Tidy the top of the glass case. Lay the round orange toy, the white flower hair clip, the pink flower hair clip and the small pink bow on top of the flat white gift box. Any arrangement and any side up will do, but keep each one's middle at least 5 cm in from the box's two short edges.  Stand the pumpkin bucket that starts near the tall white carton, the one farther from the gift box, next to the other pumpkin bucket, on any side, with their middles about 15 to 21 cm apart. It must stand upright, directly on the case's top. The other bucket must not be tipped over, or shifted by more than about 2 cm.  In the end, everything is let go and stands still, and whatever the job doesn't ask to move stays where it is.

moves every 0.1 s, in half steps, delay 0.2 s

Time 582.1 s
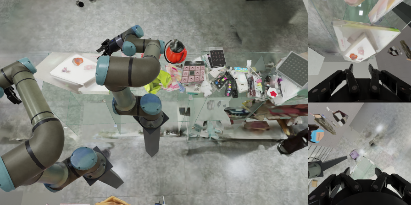C567 R314781371500600500439500579088 L412802456419558494503494400056

L652444524491558486500
L658458518491556486500
L661464513491552486500
L664472509492548488500
L663476506492546488500
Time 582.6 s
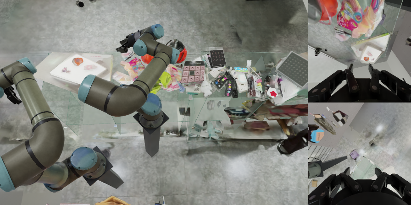C567 R314781371500600500439500579088 L443791461428566521463489408056

L664484503492544488500
L666486501494542487500
L665492499495538489500
L666494496495538491500
L666498494493542490500
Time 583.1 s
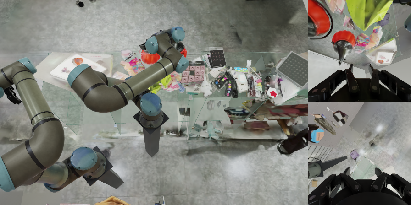C567 R314781371500600500439500579088 L481786462446574540432489428056

L667498492492546488500
L667500485492548488500
L667500479492548488500
L665502472492550488525
L664502468490550488525
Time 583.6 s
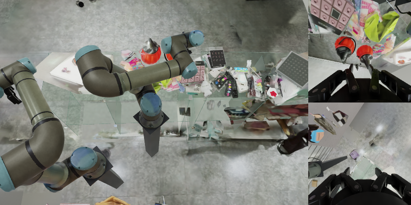C567 R314781371500600500439500579088 L519786460469580551411493456056

L662502462491548490524
L661502458489546493512
L658502451489546497500
L657504445488546502500
L655504439489544505500
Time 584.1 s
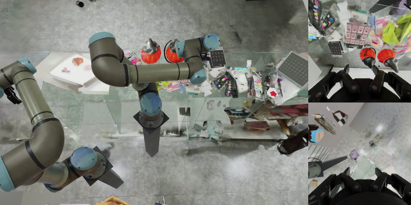C567 R314781371500600500439500579088 L557787452495586551400498493081

L654504435491542505500
L652504430491542505500
L649506426489542505500
L645506421489542505500
L645506419489540505500
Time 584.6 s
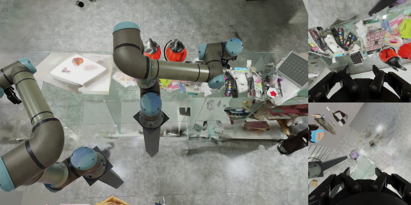C567 R314781371500600500439500579088 L592788438508590543404495528081

L643506415489542504500
L643506414489542505500
L642506412489544505500
L643506414489542505500
L641510414489542505500
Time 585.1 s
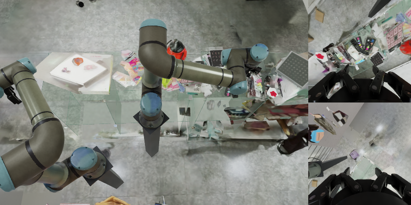C567 R314781371500600500439500579088 L625790419517594531419495558081

L641512414489540505500
L633530423489542505500
L624546434489544505500
L596570458492530502500
L574580475496514501500
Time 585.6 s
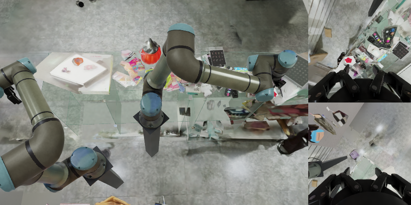C567 R314781371500600500439500579088 L659795399521597515446499584081

L539568492
L524548497
L508522498
L502512499
hold
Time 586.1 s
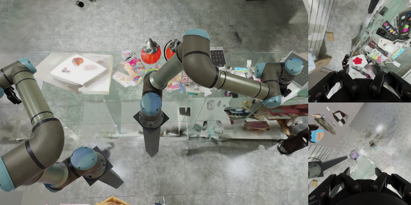C567 R314781371500600500439500579088 L669808397521597512451500587081

hold
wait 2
L504510499499498498500
L507522502
L509538503
L508548506
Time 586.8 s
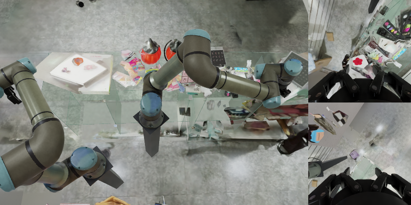C567 R314781371500600500439500579088 L670810396522597512451500587081

L508542504
L506534505
L505520503
L503514501
L500506500500498500460
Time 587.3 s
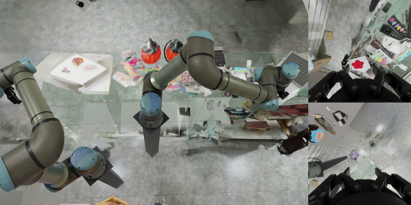C567 R314781371500600500439500579088 L672818397522597512450500587081

L500504500500498500460
L500504500500498500460
L500502500500500500460
L500502500500500500460
L500502500500500500460
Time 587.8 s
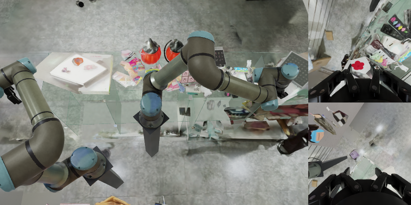C567 R314781371500600500439500579088 L672819398522597512450500586063

L497490499500500500460
L495480497
L490454495
L489432491
L491436490
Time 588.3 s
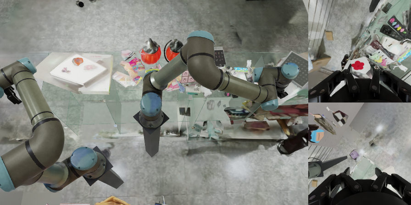C567 R314781371500600500439500579088 L671817397521597512450500586063

L492452494
L497476497
L499484498
L501494497
L502494499
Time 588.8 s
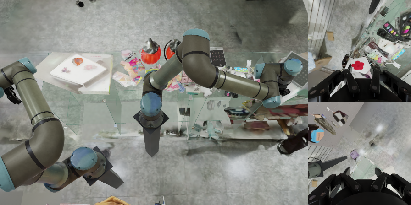C567 R314781371500600500439500579088 L669808396521597512450500586063

L502494499
L502494499
L502496499
hold
hold
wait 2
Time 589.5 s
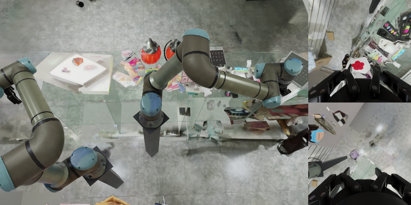C567 R314781371500600500439500579088 L669807396522597512450500586063

L491488499
L485478498
L457454503501500502490
L436440510
L401432531501486502490
L381442550500470500490
L365462570500460500490
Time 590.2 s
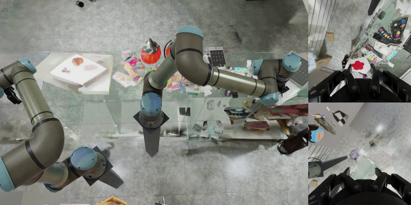C567 R314781371500600500439500579088 L658796397521597513448500586063

L365476578500462500490
L363488585501464502490
L364492587500462500490
L363494585500462500490
L364494587500462500490
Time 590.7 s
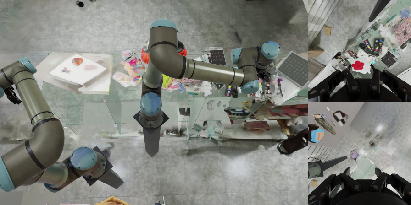C567 R314781371500600500439500579088 L631790413516597518427500568063

L363494585500462500490
L361494585500462500490
L359494580500462500490
L358494576501462502490
L356496570500462500490
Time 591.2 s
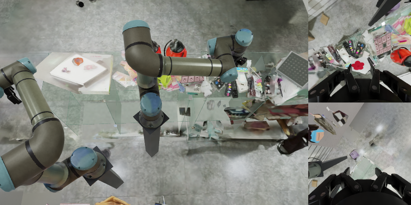C567 R314781371500600500439500579088 L599788432511597522410500543063

L353496567500460500490
L350496562500460500490
L348496558501460502490
L348498551500462500490
L347498546500460500490
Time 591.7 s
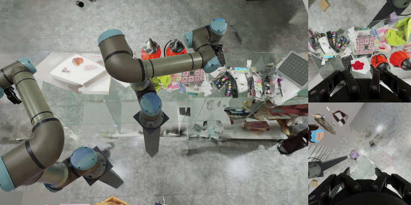C567 R314781371500600500439500579088 L566787448503597525401500513063

L344500538500460500490
L343500534498460501490
L341500529498460501490
L340500525498460501490
L340502517500460500490
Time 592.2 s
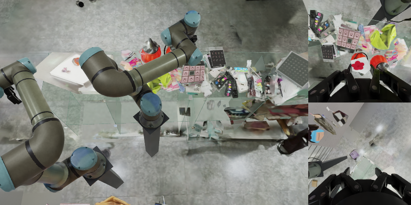C567 R314781371500600500439500579088 L530786458495597524402500481063

L338502513500460500490
L340504506500462500490
L339504502498464501490
L340508498500464500490
L339510496500464500490
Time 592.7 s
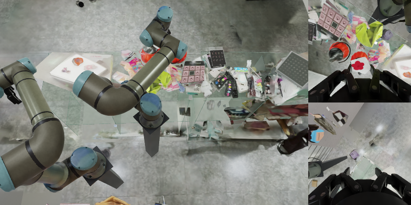C567 R314781371500600500439500579088 L493786461488597522412500452063

L342518491500464500490
L341520489498464501490
L344526484498462501490
L343528482498460501490
L346532475500458500490
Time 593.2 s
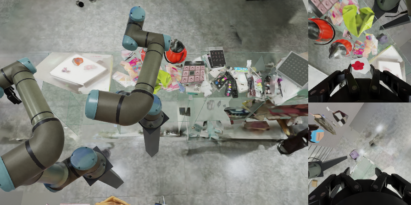C567 R314781371500600500439500579088 L453789460481597517432499426063

L346534470499458498490
L351540465499458498490
L352546462499458498490
L354552455500458500490
L357556452500458500490
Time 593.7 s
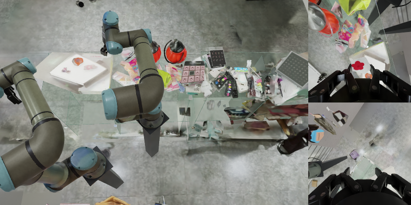C567 R314781371500600500439500579088 L421796454478597510458500409063

L361560449500460500490
L360560447500462500490
L362560447500464500490
L364560448500464500490
L393562458500470500490
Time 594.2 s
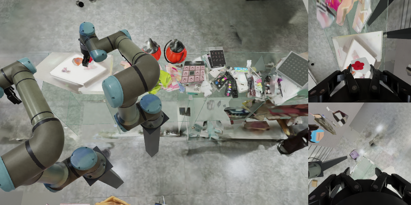C567 R314781371500600500439500579088 L388809443475597503489500401063

L418564467497476499490
L459570483497488499490
L479572492500494500490
L497564499
L499552496
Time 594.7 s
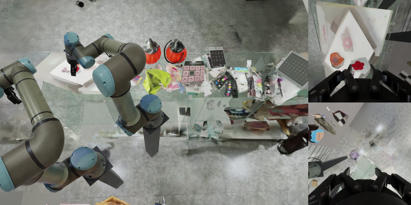C567 R314781371500600500439500579088 L368823435475597498508500400063

L501538497
L501530497
L501520497
L501514497
L501508497499500498518
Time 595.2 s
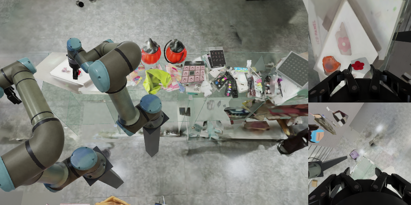C567 R314781371500600500439500579088 L368832435475597498508500400063

L501506497499500498518
L502506499499500498518
L502504499500500500514
L502504499
hold
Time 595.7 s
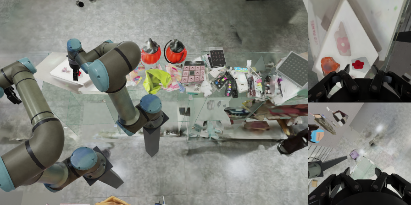C567 R314781371500600500439500579088 L368833435475597498508500400081

hold
hold
L500488500
L502474499
L505434503
L509406503
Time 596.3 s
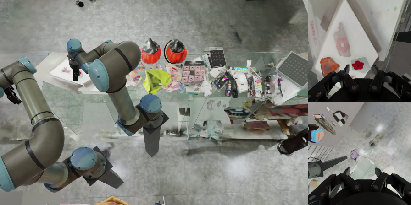C567 R314781371500600500439500579088 L368833435476597498508500400080

L528374510
L545364517
L560374525500500500507
L561396527500500500507
L548434521500500500507
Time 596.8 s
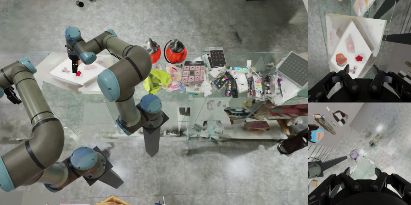C567 R314781371500600500439500579088 L375809437476597498508500400080

L531454513
L512480505
L505488503
hold
hold
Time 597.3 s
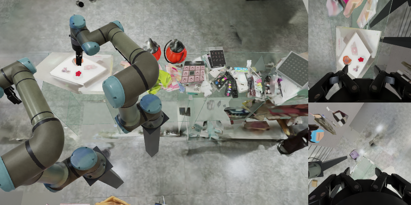C567 R314781371500600500439500579088 L383797440476597498508499400087

hold
hold
hold
hold
hold
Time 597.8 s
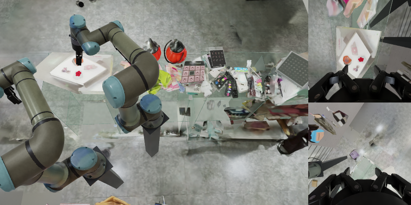C567 R314781371500600500439500579088 L383796440476597498508500400087

hold
hold
hold
hold
hold
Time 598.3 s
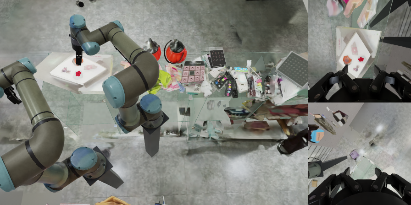C567 R314781371500600500439500579088 L383796440476597498508500400087

hold
hold
hold
hold
hold
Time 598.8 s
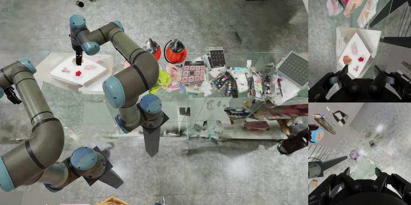C567 R314781371500600500439500579088 L383796440476597498508500400087

done
